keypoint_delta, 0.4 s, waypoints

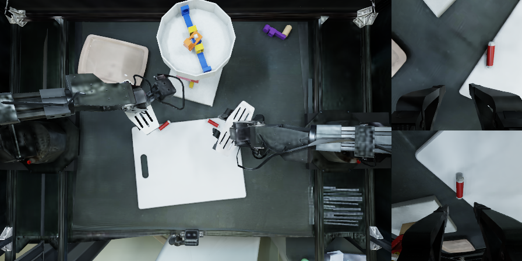R 77 635 40, -26 95 15, -50 0 -86, 33. L -166 635 67, -9 99 -6, 57 0 -83, 35. Camera 701, 1 100 3, 100 -1 0

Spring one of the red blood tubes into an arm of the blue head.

R491539503496500497500500505 L561512479505499494497500500
